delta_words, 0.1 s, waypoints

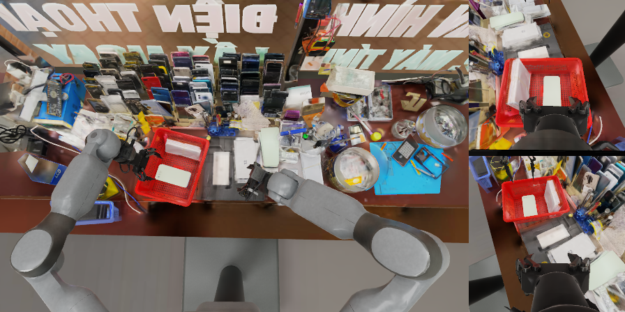R 31 1095 141, -38 91 19, 44 0 90, 89. L -311 1133 184, 40 91 -12, -28 -1 -96, 88. Camera 1275, 0 98 20, 100 0 0

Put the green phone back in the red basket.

done
